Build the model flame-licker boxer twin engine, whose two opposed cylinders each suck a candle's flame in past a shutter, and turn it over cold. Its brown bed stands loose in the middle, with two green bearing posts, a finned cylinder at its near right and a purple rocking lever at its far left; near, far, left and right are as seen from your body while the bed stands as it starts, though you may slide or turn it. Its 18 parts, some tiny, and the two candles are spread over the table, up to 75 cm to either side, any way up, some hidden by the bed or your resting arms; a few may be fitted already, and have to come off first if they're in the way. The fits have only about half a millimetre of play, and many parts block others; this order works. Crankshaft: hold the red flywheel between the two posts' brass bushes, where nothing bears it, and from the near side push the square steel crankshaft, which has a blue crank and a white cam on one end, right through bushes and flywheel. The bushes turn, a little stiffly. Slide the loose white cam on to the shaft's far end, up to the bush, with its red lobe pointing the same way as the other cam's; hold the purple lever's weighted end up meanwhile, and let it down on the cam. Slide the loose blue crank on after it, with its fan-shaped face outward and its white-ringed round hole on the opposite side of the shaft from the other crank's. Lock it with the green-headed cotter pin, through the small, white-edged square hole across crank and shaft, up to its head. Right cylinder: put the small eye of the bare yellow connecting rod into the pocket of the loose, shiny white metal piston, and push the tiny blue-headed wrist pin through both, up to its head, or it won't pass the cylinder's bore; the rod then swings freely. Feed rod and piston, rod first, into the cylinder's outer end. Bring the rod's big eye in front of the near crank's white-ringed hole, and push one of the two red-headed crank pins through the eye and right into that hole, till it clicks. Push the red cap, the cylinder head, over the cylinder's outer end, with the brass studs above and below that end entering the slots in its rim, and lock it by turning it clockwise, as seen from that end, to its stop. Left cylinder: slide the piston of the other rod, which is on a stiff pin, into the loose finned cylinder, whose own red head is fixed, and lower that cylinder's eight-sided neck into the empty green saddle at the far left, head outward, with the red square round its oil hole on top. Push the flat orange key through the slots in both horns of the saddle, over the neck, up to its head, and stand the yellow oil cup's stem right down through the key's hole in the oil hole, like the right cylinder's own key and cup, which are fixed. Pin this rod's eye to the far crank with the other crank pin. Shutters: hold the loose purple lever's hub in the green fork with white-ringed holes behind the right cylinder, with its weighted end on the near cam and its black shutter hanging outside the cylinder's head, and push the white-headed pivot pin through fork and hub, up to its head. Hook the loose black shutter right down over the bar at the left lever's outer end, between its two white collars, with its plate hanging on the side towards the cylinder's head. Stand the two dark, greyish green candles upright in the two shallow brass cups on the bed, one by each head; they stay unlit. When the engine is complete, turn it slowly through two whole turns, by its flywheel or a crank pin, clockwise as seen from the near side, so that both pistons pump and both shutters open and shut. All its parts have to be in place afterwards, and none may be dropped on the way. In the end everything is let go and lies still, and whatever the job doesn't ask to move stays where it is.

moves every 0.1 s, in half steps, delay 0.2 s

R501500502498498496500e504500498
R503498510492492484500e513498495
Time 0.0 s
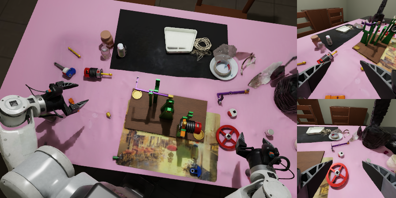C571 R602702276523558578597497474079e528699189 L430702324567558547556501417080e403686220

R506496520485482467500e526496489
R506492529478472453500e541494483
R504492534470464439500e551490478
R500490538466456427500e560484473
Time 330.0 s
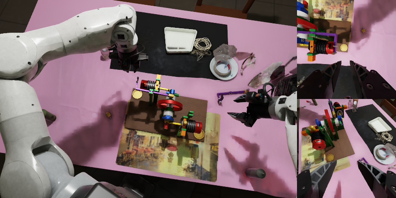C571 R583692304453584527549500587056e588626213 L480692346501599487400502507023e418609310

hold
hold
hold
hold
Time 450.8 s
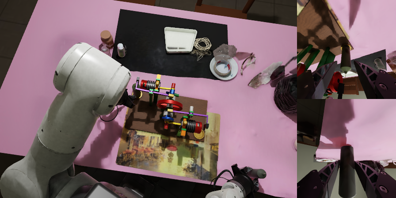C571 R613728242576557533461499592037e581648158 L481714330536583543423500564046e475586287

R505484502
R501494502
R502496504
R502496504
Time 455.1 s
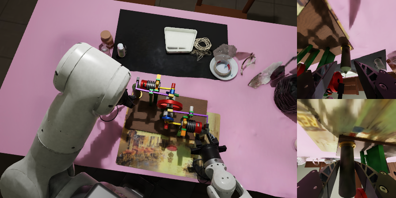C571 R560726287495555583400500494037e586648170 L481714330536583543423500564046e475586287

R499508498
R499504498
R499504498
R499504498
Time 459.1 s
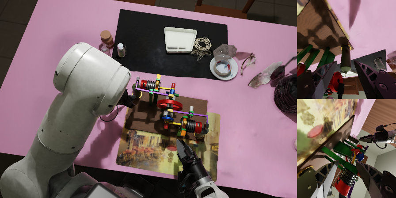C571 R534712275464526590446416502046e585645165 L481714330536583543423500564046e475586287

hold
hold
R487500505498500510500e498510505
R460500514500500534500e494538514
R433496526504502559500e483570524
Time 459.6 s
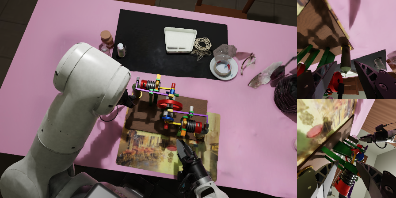C571 R534712276464525590447415502046e585647165 L481714330536583543423500564046e475586287

R426496532504508572500e470590525
R441494529503512571500e464588517
R464498517501510549500e468562508
R480504506500504521500e483530502
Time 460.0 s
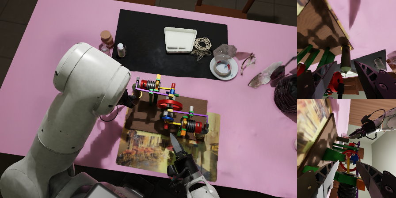C571 R523709282462503592491400500046e581658169 L481714330536583543423500564046e475586287

R493504499
hold
hold
hold
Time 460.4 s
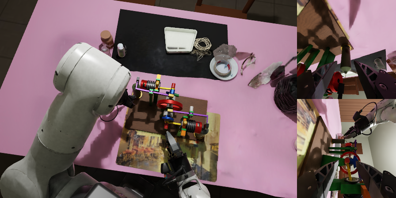C571 R520710283464500593500400500046e578664169 L481714330536583543423500564046e475586287

hold
R501500502500500500480
R500500500500500500480
R500500500500500500489
hold
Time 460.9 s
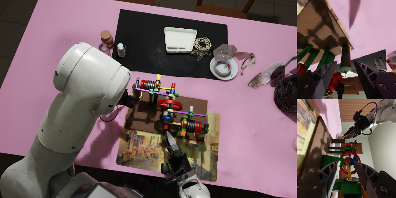C571 R521710283464500593500400500027e578664169 L481714330536583543423500564046e475586287

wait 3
R497498511
R493498522
R495498521
R496498518
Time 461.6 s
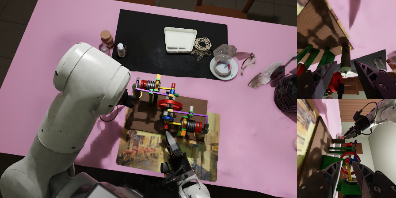C571 R520710284464500593500400500026e578665170 L481714330536583543423500564046e475586287

R497498515
R497496515
R498498514
R498500510
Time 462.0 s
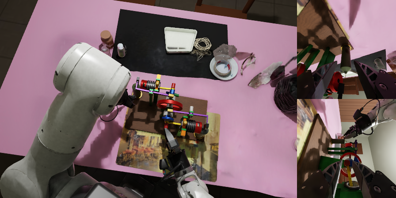C571 R519710287463500593500400500026e578667172 L481714330536583543423500564046e475586287

R498500510
R497500511
R498498510
R500498509
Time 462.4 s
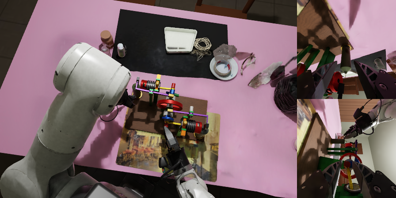C571 R518710289463500593500400500026e577667173 L481714330536583543423500564046e475586287

R500498509
R500498504
hold
R501500502500500500474
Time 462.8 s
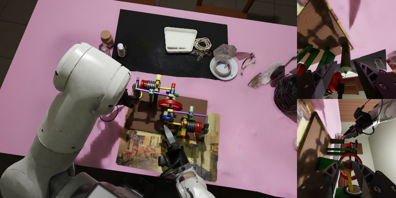C571 R518710290463500593500400500026e577668174 L481714330536583543423500564046e475586287

R501500502500500500474
R501500502500500500486
R501500502500500500487
R501500502500500500487
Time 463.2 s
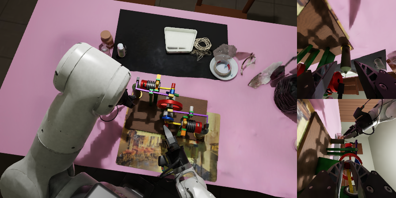C571 R518710290463500593500400500014e577668174 L481714330536583543423500564046e475586287

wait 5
R496498502
R492498502
R490496503
R490494503
R490492503
R490490503
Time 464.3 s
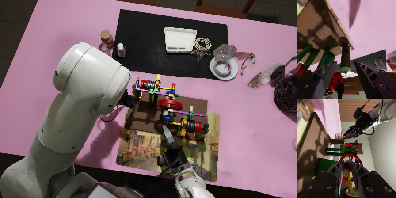C571 R517710290463500593500400500014e577669174 L481714330536583543423500564046e475586287

R490488503
R490486503
R492484502
R494484501
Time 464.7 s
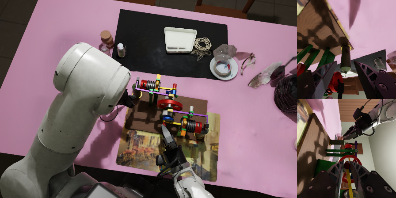C571 R515709290464501593500400501014e577669174 L481714330536583543423500564046e475586287

R496482502
R498484501
R501482502
R503484501
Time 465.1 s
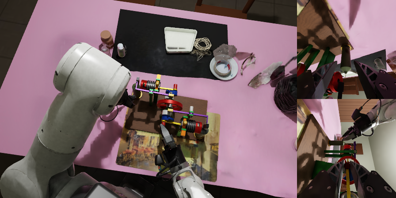C571 R514707291463501593500400501014e577668174 L481714330536583543423500564046e475586287

R506484499
R509484500
R509486500
R511488499
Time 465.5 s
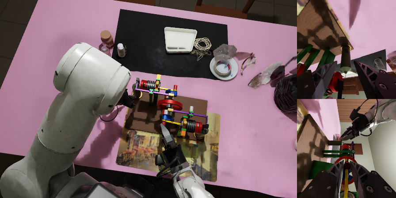C571 R515704290463501593500400501014e578667174 L481714330536583543423500564046e475586287

R512490498
R513492500
R515494499
R515496499
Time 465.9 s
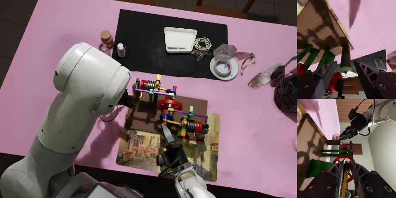C571 R516703290463500593500400500014e578666173 L481714330536583543423500564046e475586287

R511498499
R507500501
R506500499
R506500499
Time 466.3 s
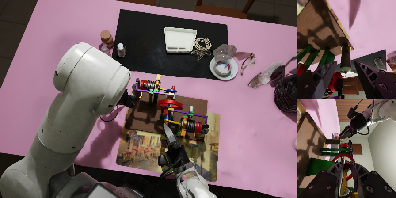C571 R517702290463500593500400500014e579665172 L481714330536583543423500564046e475586287

R504500500
R504500500
R504500500
R504500500
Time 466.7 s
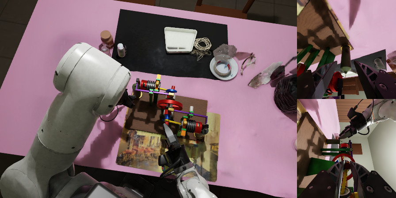C571 R518702290463500593500400500014e579665172 L481714330536583543423500564046e475586287

R504500500
R504500500
hold
hold
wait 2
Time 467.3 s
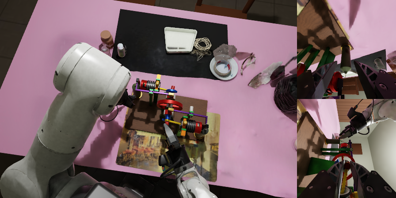C571 R518702290463500593500400500014e579665172 L481714330536583543423500564046e475586287

hold
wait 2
R504500500
R509500500
R511502499
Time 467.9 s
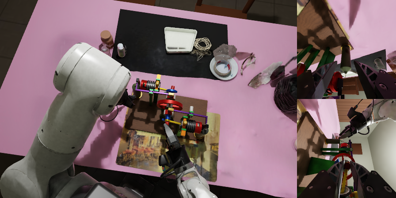C571 R518702290463500593500400500014e579664172 L481714330536583543423500564046e475586287

R511504499
R511506499
R509508500
R508508498
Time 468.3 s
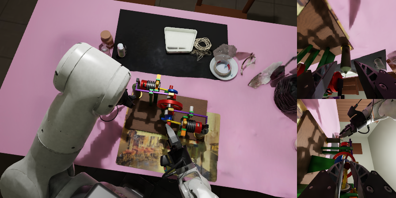C571 R520703290463500593500400500014e579664172 L481714330536583543423500564046e475586287

R506508499
R506510499
R504512500
R502512499
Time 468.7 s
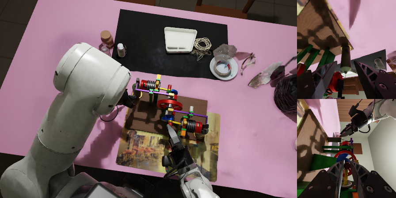C571 R521704289463500593500400500014e579664172 L481714330536583543423500564046e475586287

R500512500
R498512501
R496514502
R494512501
